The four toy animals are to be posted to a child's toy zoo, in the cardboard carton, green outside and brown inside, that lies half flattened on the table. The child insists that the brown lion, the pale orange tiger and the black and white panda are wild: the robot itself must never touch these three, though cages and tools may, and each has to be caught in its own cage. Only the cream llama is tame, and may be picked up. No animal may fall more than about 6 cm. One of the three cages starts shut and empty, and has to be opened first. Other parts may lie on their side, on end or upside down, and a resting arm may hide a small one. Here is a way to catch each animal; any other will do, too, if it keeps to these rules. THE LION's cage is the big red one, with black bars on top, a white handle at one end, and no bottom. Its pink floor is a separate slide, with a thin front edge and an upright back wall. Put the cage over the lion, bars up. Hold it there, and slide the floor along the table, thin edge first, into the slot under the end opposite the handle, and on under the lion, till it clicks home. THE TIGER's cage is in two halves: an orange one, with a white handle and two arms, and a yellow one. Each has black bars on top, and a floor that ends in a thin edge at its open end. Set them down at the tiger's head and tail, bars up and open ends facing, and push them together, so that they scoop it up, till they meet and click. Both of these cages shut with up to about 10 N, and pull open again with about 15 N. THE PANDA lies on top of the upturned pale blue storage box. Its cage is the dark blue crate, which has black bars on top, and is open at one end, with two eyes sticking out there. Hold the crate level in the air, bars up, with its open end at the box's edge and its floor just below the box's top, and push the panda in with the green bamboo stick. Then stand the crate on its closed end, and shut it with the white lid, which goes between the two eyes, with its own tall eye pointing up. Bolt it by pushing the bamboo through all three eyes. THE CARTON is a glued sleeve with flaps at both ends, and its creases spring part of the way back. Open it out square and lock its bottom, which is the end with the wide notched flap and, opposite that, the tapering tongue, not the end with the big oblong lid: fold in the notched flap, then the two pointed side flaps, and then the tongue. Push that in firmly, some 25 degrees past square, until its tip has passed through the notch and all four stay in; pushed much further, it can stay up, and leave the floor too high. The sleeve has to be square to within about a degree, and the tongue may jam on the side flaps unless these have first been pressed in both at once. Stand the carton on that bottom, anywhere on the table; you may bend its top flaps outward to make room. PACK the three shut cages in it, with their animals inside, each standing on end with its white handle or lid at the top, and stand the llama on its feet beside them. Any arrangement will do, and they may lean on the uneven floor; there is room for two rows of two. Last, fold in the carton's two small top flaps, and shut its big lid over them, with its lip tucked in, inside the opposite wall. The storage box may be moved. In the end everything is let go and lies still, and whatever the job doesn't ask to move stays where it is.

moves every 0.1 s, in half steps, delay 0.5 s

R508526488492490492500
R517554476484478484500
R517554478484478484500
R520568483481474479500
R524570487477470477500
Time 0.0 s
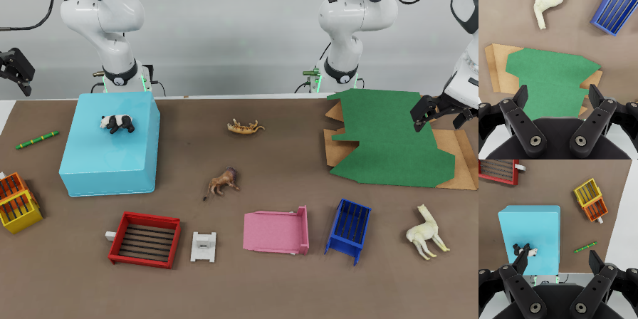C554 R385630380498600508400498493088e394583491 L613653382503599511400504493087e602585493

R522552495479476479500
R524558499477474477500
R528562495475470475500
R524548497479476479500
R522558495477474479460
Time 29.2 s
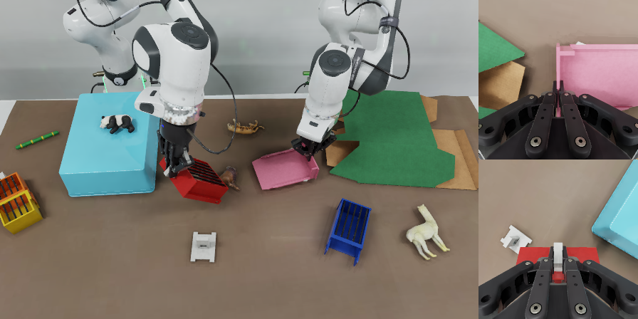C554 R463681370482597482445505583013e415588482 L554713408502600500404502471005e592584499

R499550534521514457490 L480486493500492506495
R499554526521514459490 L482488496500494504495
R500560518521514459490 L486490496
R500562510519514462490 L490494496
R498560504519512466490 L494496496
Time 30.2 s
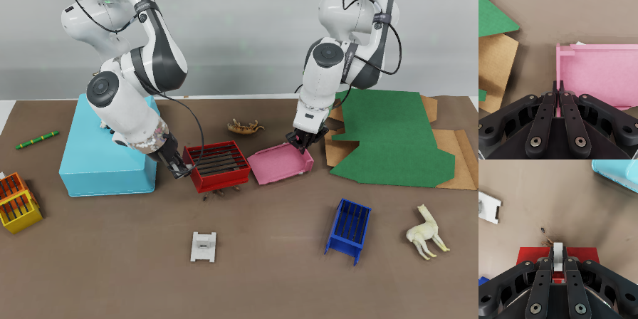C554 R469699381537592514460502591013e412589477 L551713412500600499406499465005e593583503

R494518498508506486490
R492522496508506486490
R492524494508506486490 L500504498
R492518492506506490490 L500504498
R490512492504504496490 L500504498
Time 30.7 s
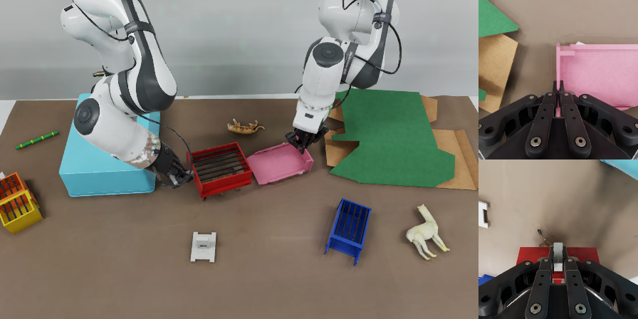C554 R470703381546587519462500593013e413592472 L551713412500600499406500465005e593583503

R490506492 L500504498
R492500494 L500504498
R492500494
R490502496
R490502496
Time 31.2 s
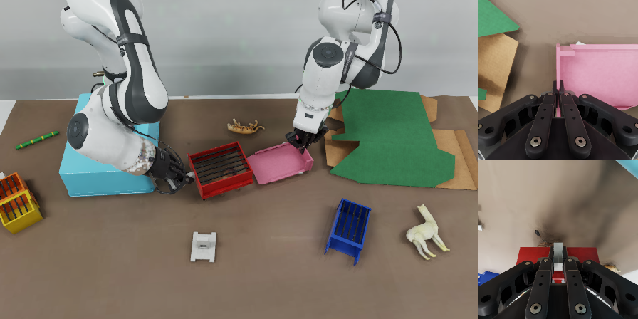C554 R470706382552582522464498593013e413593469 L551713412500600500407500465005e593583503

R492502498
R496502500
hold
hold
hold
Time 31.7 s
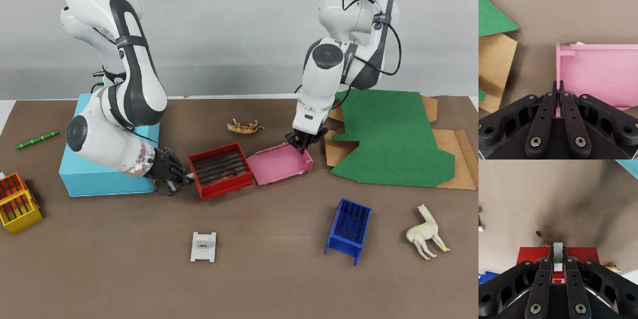C554 R470706381553582522465498593013e413593469 L551714412500600500406500465005e592583502

hold
hold
hold
R500514500 L496504498
R500528500 L490508498
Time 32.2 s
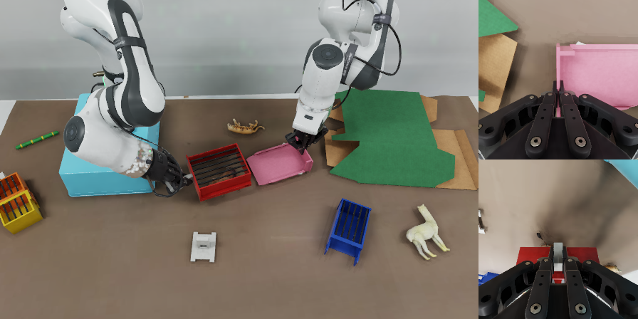C554 R470706381553582522465498594013e413594468 L551714412500600500407500464005e592583502

R500540500 L484512496
R502548500498500502490 L480516495
R500538498 L480514495
R500534496494498502490 L478516495498498500495
R500530496494498502490 L478514495
R500526496492498500490 L478514495
R500520496494498500490 L482510498
R500520496494498500490 L486508498
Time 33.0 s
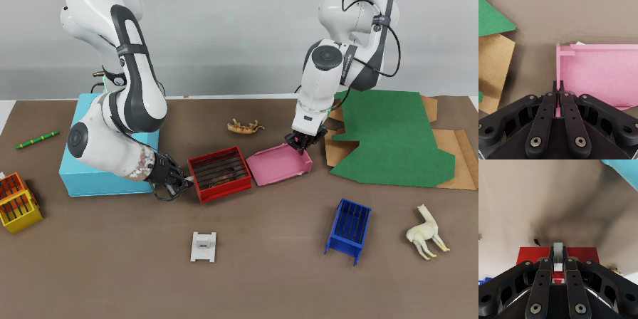C554 R470712381552582523466496594013e414595467 L550715412500600501406500465005e592584501

R498520498494498500490 L488504498
R500522496494496500490 L490504498
R500524496494496500490 L490502498
R500522496494498500490 L490504500
R498516494494498500490 L492504500
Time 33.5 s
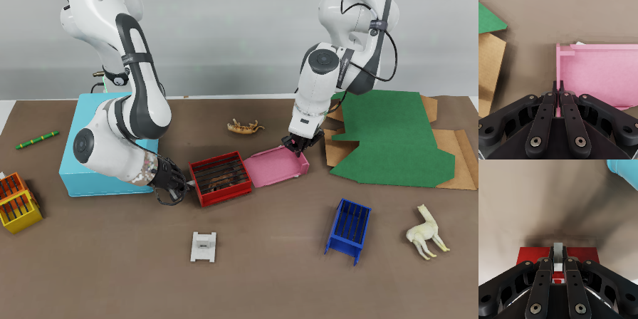C554 R470716381551583523466496594013e416597465 L548716412499600501406500465005e591584499

R496514494494498502490 L496504500
R496514494494498502490
R496514496494498502490
R496514496494498502490
R496512496
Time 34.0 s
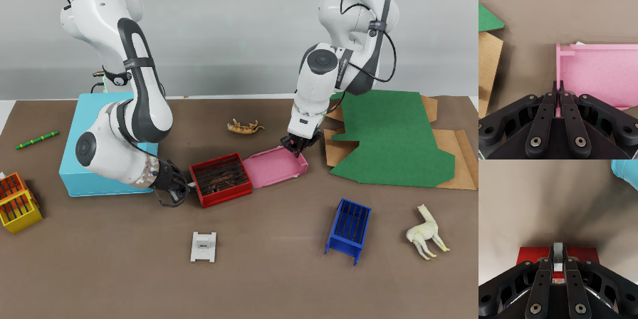C554 R471718382552582523465496594013e416597464 L547717412499600500407499464005e591584499

R496510500
R496508502
R496508502
R496508502
R496508502
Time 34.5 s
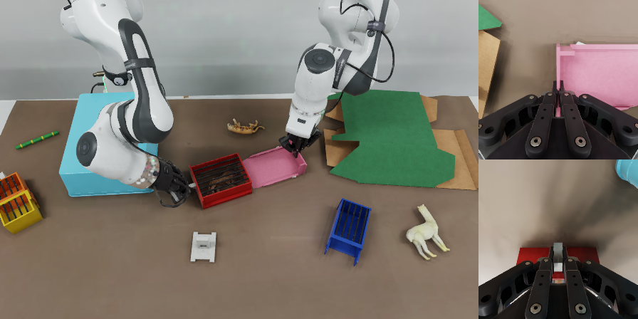C554 R471719381551583522464498593013e416598464 L546717411500600499407500464005e591584499

R496508502
R496508502
R496508502
R496508502
R496508502
R496508502 L496502498
R496508502 L488502496
R496508502 L488502496502500500514
R496508502 L488502496502498500507
R496508502 L488502498502498500507
R496508502 L488500498
R496508502 L488494496
R496508502 L488488496
R496508502 L490488498
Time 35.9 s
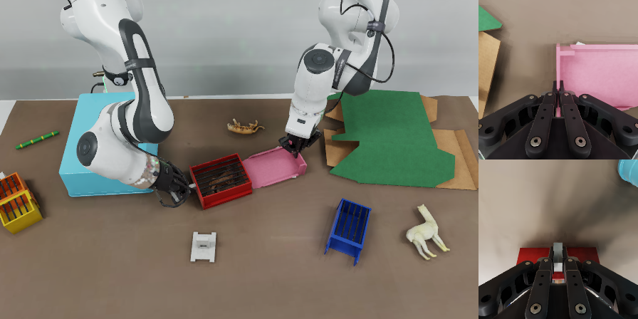C554 R471719381551583522464498593013e416598464 L546717411500600499407500464014e591584498

R496508502 L494490502
R496508502 L498494504
R496508502 L500496506
R496508502 L502496506
R496508502 L502496504
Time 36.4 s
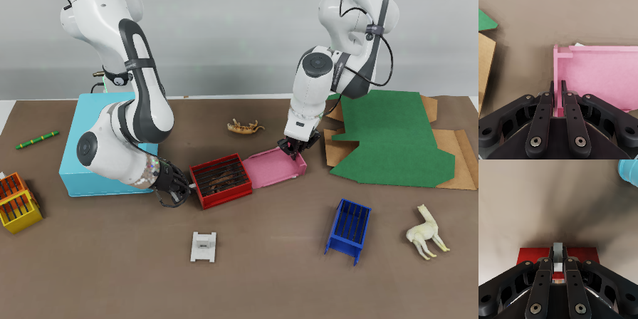C554 R471719381551583521464498593013e416598464 L545718410500600500407500463012e590585496

R496508502 L488496498
R496508502 L472496491
R496508502 L460498487
R496508502 L450502481
R496508502 L449508477
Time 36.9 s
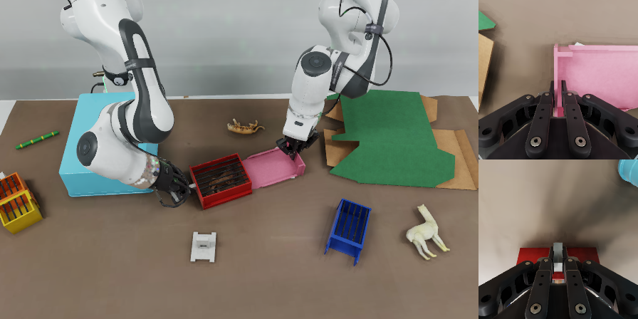C554 R471719381551583521464498593013e416598464 L545717410500600500407500463012e590585496

R496508502 L449512473
R496508502 L449514471
R496508502 L449514471
R496508502 L449514471
R496508502 L449514473
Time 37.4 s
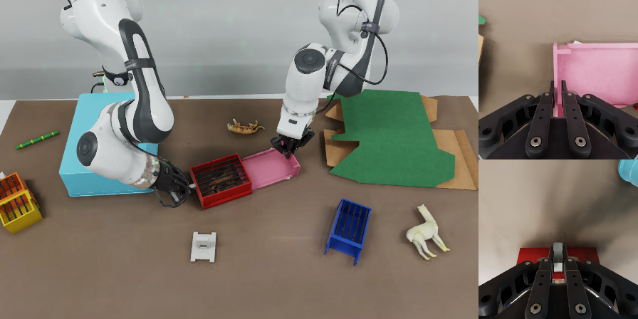C554 R471719381551583521464498593013e416598464 L539715409500600499407500463012e589585495

R496508502 L449514473
R496508502 L451514473
R496508502 L453514473
R496508502 L453514473
R496508502 L453514475500502500488
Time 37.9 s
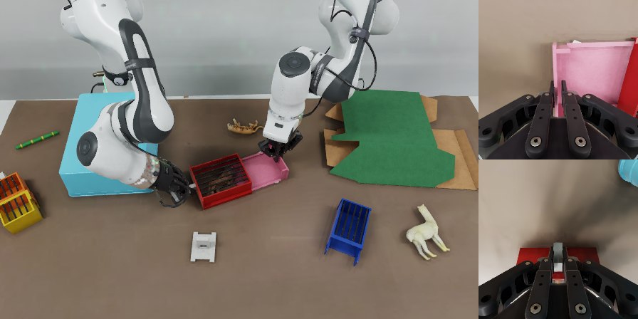C554 R471719381551583521464498593013e416598464 L530715406500600500407500463012e586587490

R496508502 L453512475500502500488
R496508502 L453512475500502500488
R496508502 L451512473500500500495
R496508502 L453512475500500500495
R496508504 L455512475500500500495
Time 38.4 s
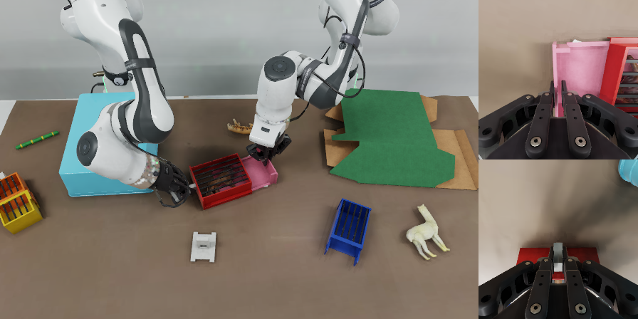C554 R471719381551583521464498593013e416598464 L522715402500600500407500463012e584590485

R496508504 L461514477
R496508504 L470514481
R496508504 L474512483
R496508504 L472512485
R496508504 L468512483
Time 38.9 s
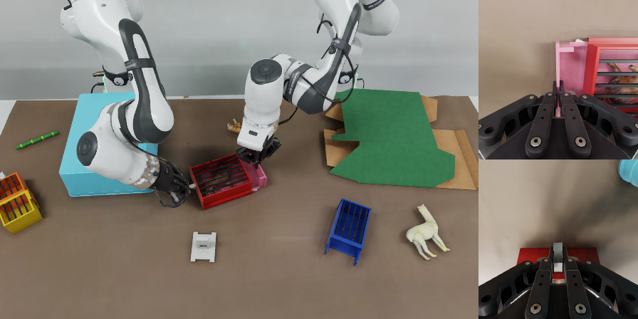C554 R471719381551583521464498593013e416598464 L515715400500600499407500463005e581592481

R496508504 L464512481
R496508504 L464512481
R496508504 L470512483
R496508506 L480512485
R498508506 L480512487
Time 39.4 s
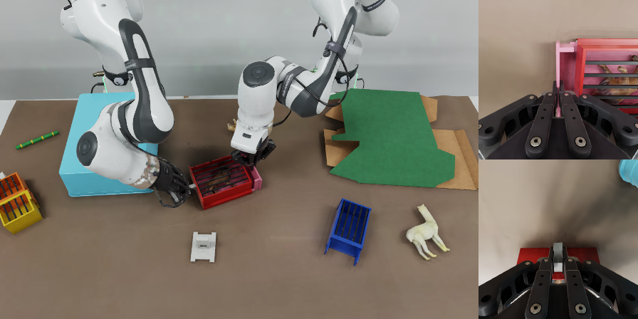C554 R471719380551583521464499593013e416598464 L512716398501600500407501463005e580593479

R498508506 L480512487
R498508508 L482512488
R500508508 L482512490
R502508510 L484512492
R502508510 L484512494
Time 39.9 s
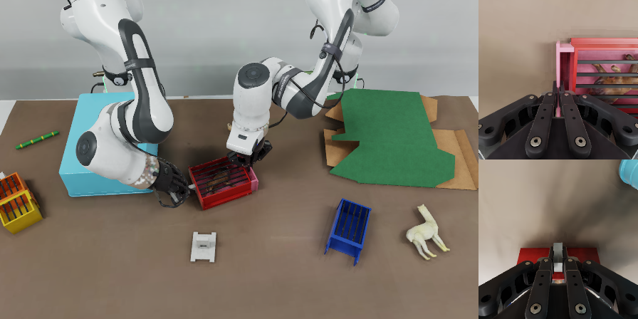C554 R470719380551583521464499593013e416598464 L510716398501600500407501463005e579594478

R502508510 L484512494
R502508510 L484512494
R502508510 L484512494
R502508510 L484512494
R502508510 L484512494
R502508510 L484512494
R502508510 L484512494
R502508510 L484512494
R502508510 L484512494500502502514
R502508510 L484512494
R502508510 L484512494
R504508512 L482510492498502504495
R506508514 L480508491498502504490
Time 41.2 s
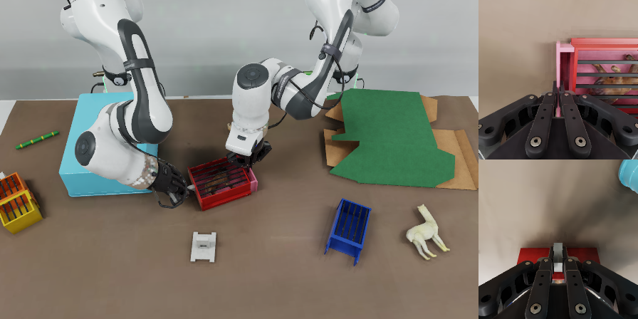C554 R470719380551583520465499594013e416598464 L510716397501600500407501463005e578595477

R508508514 L482504492498500504490
R508508514 L490502496
R508508514 L490500496
R508508514 L492498496
R508508514 L492498496
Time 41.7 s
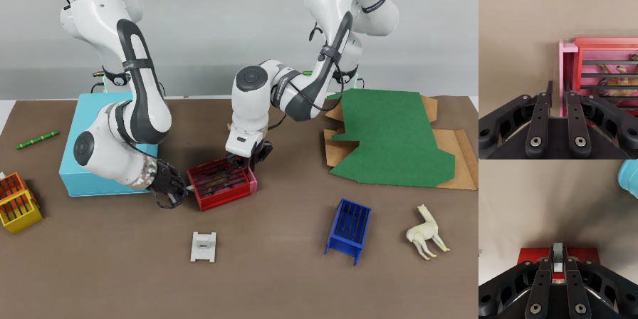C554 R469719379551583520465499594013e416598463 L509717397502600500407502463009e578595476

R508508514 L492498496
R508508514 L492498496
R508508514 L492498496
R508508514 L492498496
R508508514 L500498500
R508508514 L510498502
R508508514 L514488504
R508508514 L520478507
R508508514 L520454507
R508508514 L520430507
R508508514 L520406507
R508508516 L520390511
R512490516500498510490 L546396519
R518472518495498520490 L573410526
R522454519493498530490 L601428533504504502500
R517452520493498528490 L599452535506504502500
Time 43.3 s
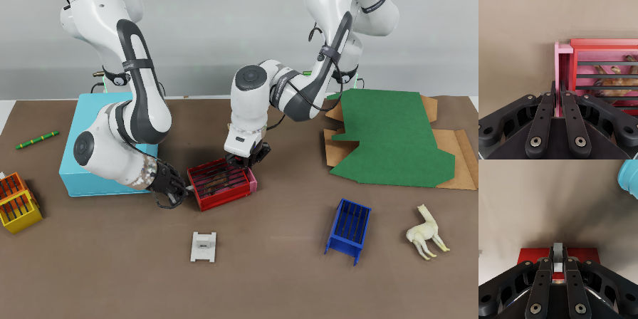C554 R469719379551584519465500594013e416598464 L509714396502600499407501463008e579595478

R514438518493500528490 L607458543506504500500
R506430516491502530490 L611458547506504500500
R498420512489502532490 L619452549506504500500
R496428512491502526490 L603458549506502500500
R500428512491502526490 L607456549
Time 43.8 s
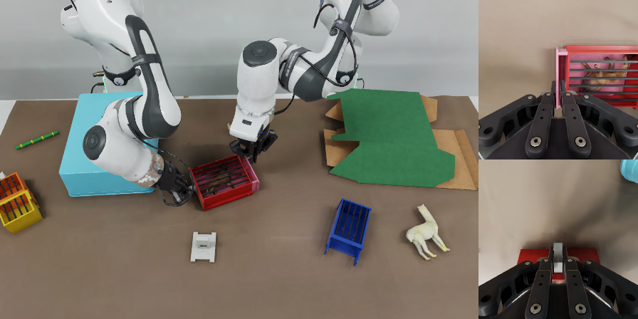C554 R473718380543588518464499593013e417596466 L514699393500600497407499462008e583590484

R502428512491504528490 L609456551
R504424510489504532490 L615454553506504500500
R502430508491504528490 L599462551506504502500
R506432508489504528490 L601460553504504502500
R506430506489504530490 L603458555504504502500
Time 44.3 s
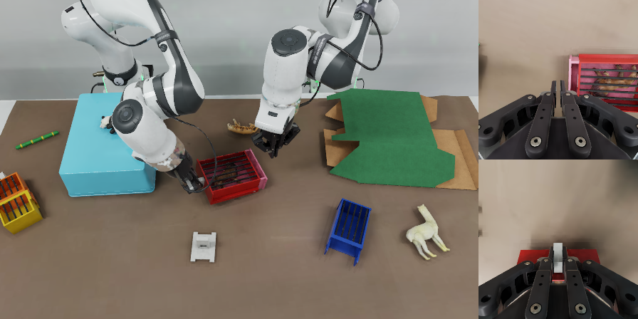C554 R477710382527596512463498593013e419593473 L529691394501600498408500462008e588586493

R506424504489504534490 L611456555506504502500
R502432502491504528490 L595464554506502504500
R506434504491506530490 L595462554506502504500
R504434502491506532490 L597462557506502504500
R506428502489506536490 L603458557506504504500
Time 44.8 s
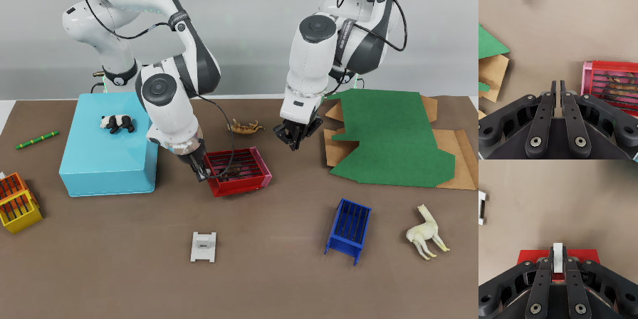C554 R480704384513599506463499593013e420591477 L541685395502600497407501462008e592584500

R502436498489506530490 L587466554504504506500
R506438496489506532490 L589466556504504506500
R508442492487508534490 L591464558504504506500
R512438490485508538490 L598462561506504506500
R508446486487508532490 L583468556506504506500
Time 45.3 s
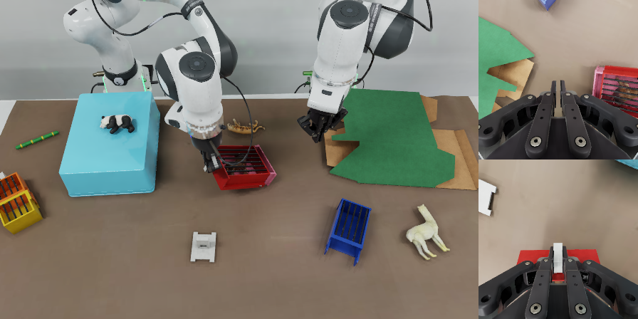C554 R485697387497600501462498593013e422591480 L556678396503600498408502462008e595582507

R512448488485508534490 L583468556504504506500
R514448488483508536490 L583466558504504506500
R518446488481508540490 L593464558504504504500
R514452486483508534490 L579470556504504504500
R504442482485510528490 L581468556504506504500
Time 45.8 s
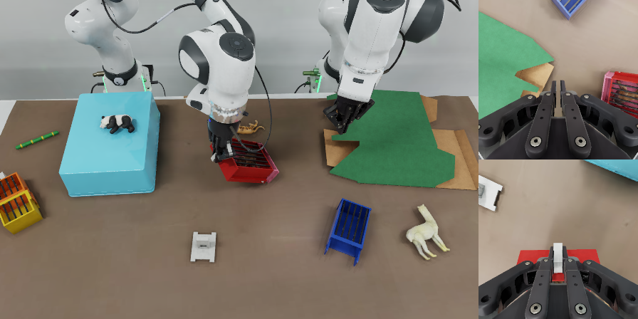C554 R490691390482598495461498592013e427592481 L571671398503600498408502462008e598582513

R497430476487510524490 L585466556504506504500
R491414472487510522490 L595462554504506502500
R487416472487510520490 L581466550504506502500
R467410455486512518490 L583462548502506502500
R448406439485514520490 L585460548502506502500
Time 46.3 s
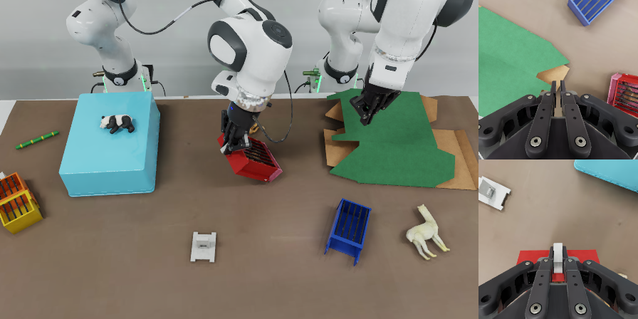C554 R496687393467594489461497592013e433595481 L583664399502600498408501461008e600582518

R432402424485514520490 L593458550504506500500
R438412430488514518490 L577466550504506500500
R434414428490512518490 L551478545504508502500
R430412428489512520490 L527490543504508502500
R422406422487512522490 L515496542504508502500
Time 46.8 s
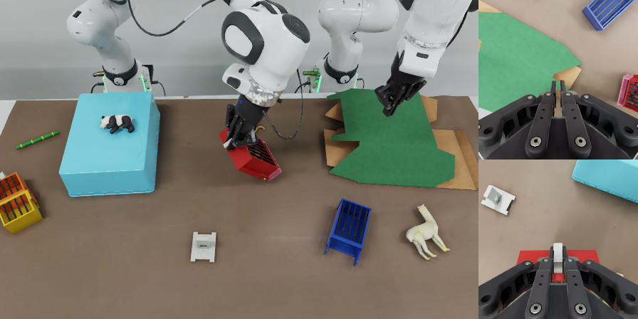C554 R496680391460591488462496592013e436598480 L596658401501600498408500461008e601582522

R434416434488512518490 L513500542504508502500
R430418436488512518490 L513500542504508502500
R422418438489512520490 L511500542504506502500
R410416434489512522490 L511498536
R421422446490512518490 L507500528
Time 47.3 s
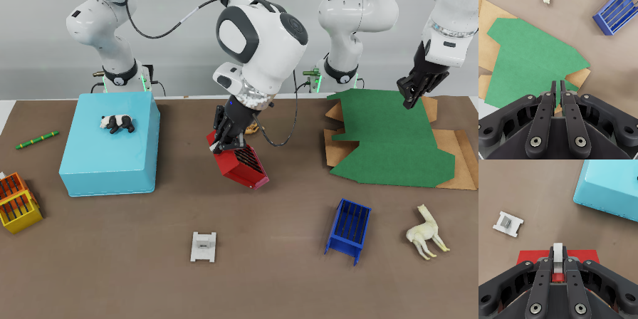C554 R486672380453587488467495594013e437600476 L604654402501600498408500461008e602582524

R417424444490512518490 L503504520
R413422446487512520490 L500506512
R403418441487512522490 L498506504
R419424452489512520490 L498504496
R413430454489512520490 L498502492
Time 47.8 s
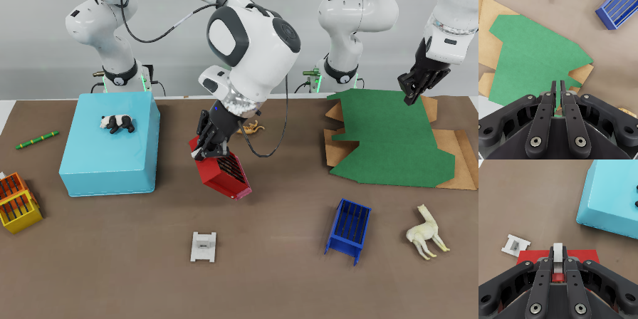C554 R476667371448585488470495595013e437602473 L606653406500600500407500463008e602582525

R407436454489512520490 L498500490
R395440449487514522490 L498500490
R387450451487514522490 L498500490
R383460453487514524490 L498500492
R383468457487512522490 L498502494
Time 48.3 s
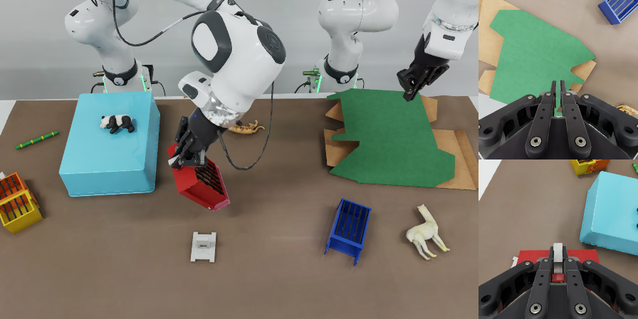C554 R465664364443581488473495596013e436603470 L606654409500600501407500463008e602583528

R409468470487510520490 L498502494
R407470474488510518490 L498502494
R403470473487510520490 L498502496
R393474471487510520490 L498502496
R407468476488510518490 L498500496
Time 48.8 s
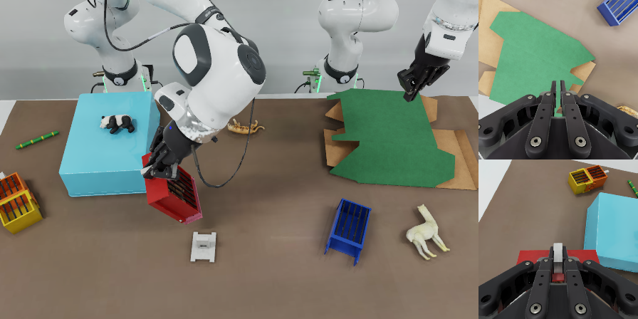C554 R448665355435575490478494597013e434604467 L606653408500600500407500463008e602583528

R403470477488510518490 L498500496
R399470477485510520490 L498498496
R391474477485512520490 L498496498
R406468482486512518490 L498496498
R402470483484512518490 L498496498
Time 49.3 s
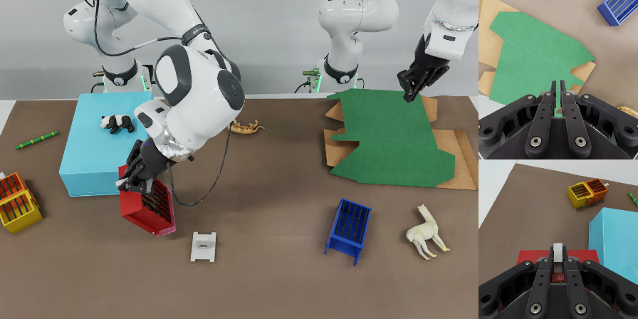C554 R436669351430571491481494598013e433604465 L606654408500600500407500463008e602583528

R400470481483512520490
R396470481483512520490
R406468486483512520490
R416470486486510518490
R430472488486510516490
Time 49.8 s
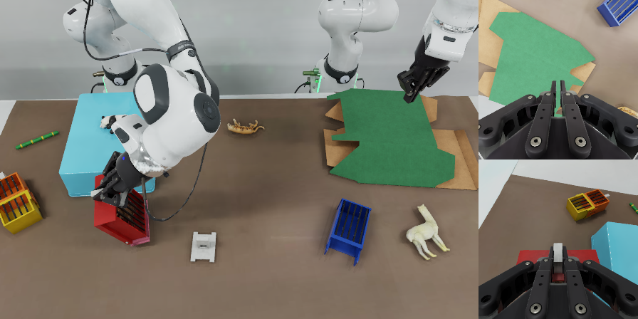C554 R423674348426567492484493598013e430604463 L606654407500600500407500463008e602583527

R440474488486508516490
R444478489486508514490
R450484489486508514490
R458490489486508512490
R466496489486506510490
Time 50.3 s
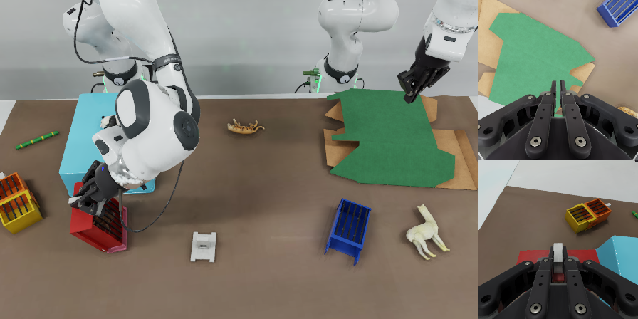C554 R410677347422563494487494599013e429604462 L606654407500600500407500463008e602583527

R470500489486506510490
R474506489488506508490
R476512489488506508490
R478512487488506506490
R480510487488504506490
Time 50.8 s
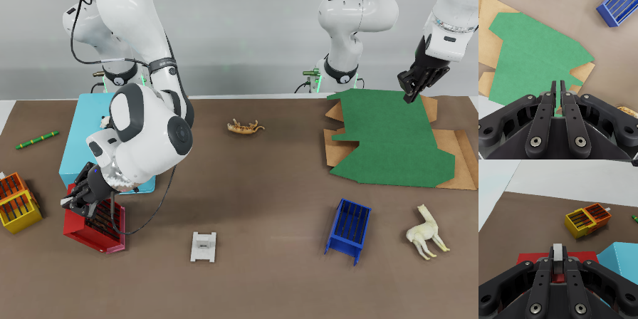C554 R407678346420560494488494599013e428604462 L606654407500600500407500463008e602583527

R482510488488504506490
R482510488488504506490
R484510488488504506490
R484510488488504506490
R484510488488504506490
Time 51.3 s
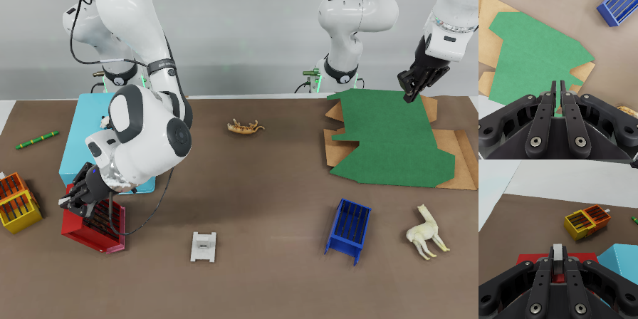C554 R406678347420560494489495599013e428604462 L606654407500600500407500463008e602583527

R484510488488504506490
R484510488488504506490
R484510488488504506490
R484510488488504506490
R486510488488504506490
R486510488488504504490
R486510488488504504490
R498504494490504510490
R512496498490502514490
R524492505491502520490
R536486511493502524490
R544486515491504528490
R548486513489506532490
R548486511487506534490
R544488509485506534490
R530488505485508528490
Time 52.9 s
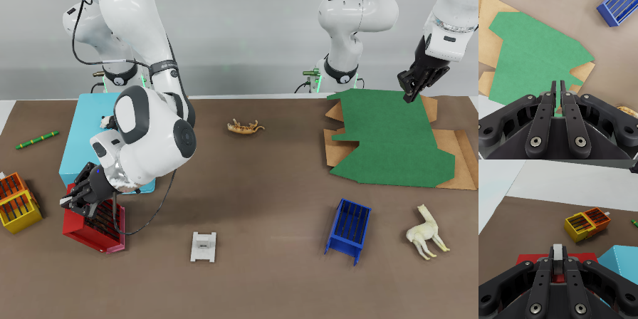C554 R408678347417555493487494599013e431605462 L606654407500600500407500463008e602583527

R522488505485508526490
R514488504485510522490
R510488504485510520490
R508488506483510520490
R504488504484510518490
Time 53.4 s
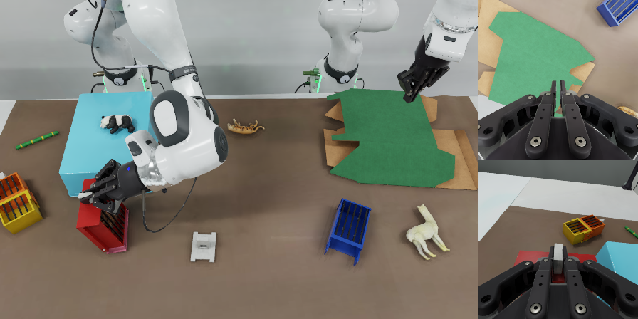C554 R417678350409541490486494599013e437610463 L606654407500600500407500463008e602583527

R500494504484510514490
R498500504486510512490
R496502504486508510490
R496502504486508508490
R496502504486508508490
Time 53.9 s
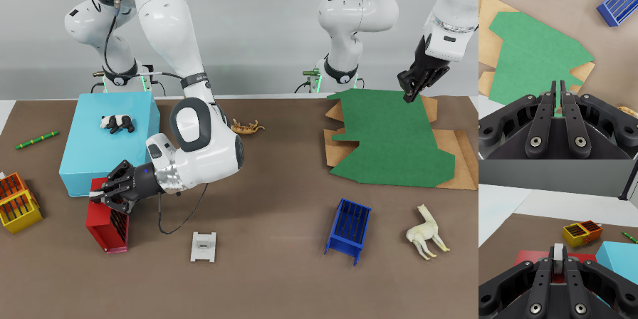C554 R421678351406533489486494599013e441614462 L606654407500600500407500463008e602583527

R498502504486508508490
R498502504486508508490
R498502504488508506490
R498502504488508506490
R498504504488508506490
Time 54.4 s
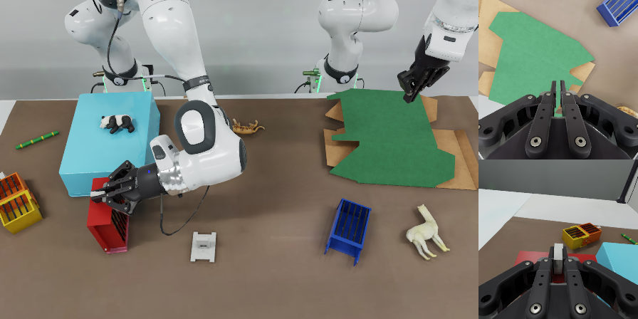C554 R422677351405530489487495599013e443615462 L606654407500600500407500463008e602583527

R498504504488508506490
R498502504488508506490
R498504504488508506490
R498502504488508506490
R498504504488508506490
R498504504488508506490
R498502504488508506526
R498502504488508506526
R498504504488508506526
R496496502486508506516
R496494494488504504500
R494494490490502502500
R494494490492502502500
R494492490492502502500
R494492490492502502500
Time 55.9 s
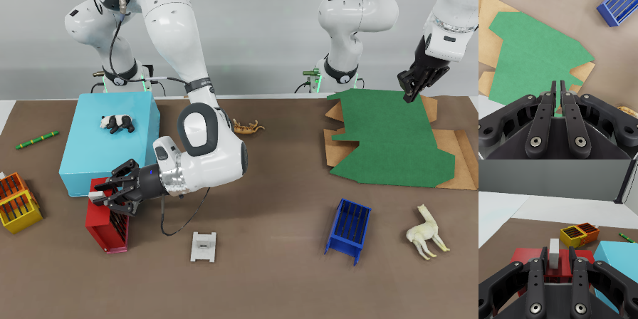C554 R422679352404528491490496599039e443616461 L606654407500600500407500463008e602583527

R494492490492502502500
R494492490492502502500
R494492490492502502500
R524484493492502502500
R552476495492502502500
R580468498492502502500
R600460503494502502500
R578414502494504500500
R546366499494506502500
R516322496494506500500
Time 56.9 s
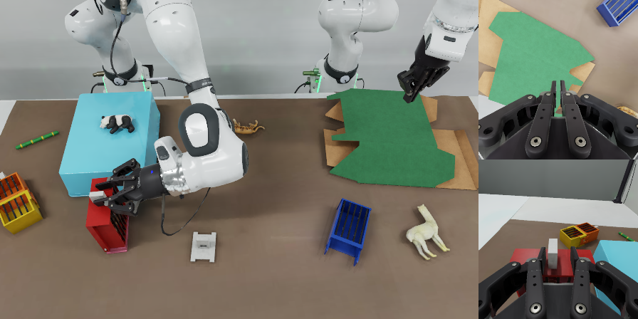C554 R423679352404528491489497599039e445617462 L606654407500600500407500463008e602583527

R498344496494508500500
R490332498494506500500
R488322504494506502500
R488350506492506504500
R488334506492504504500
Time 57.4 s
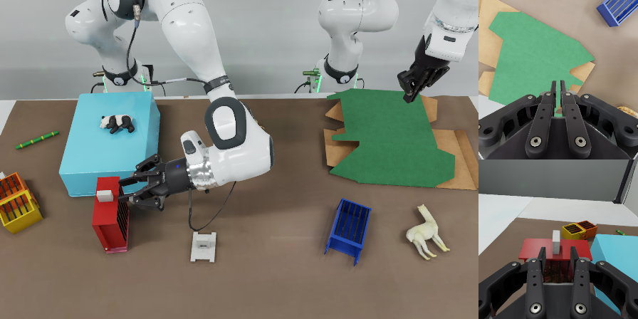C554 R437671353404528489488497599039e448621462 L606654407500600500407500463008e602583527

R488368506492504504500
R486394508492504506500
R484420508492506506500
R482432510492506506500
R482436510494506506500
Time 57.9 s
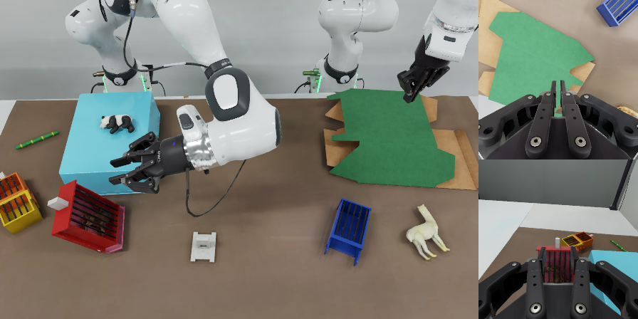C554 R437651352405530490489497599039e446619462 L606654407500600500407500463008e602583527

R484436508494506506500
R488446508494504504500
R492462506
R496480504
R498494504
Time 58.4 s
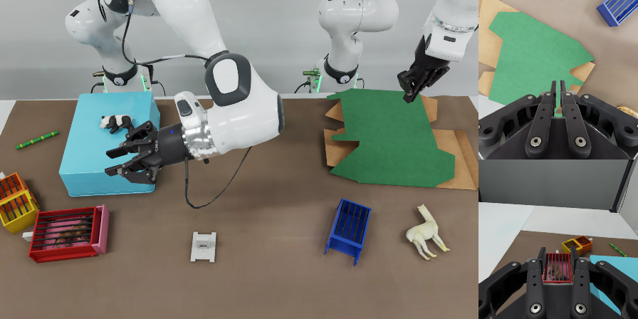C554 R437645352405529490489498599039e446618462 L606654407500600500407500463008e602583527

hold
R502506500
R502506500
R502506500
R502506500
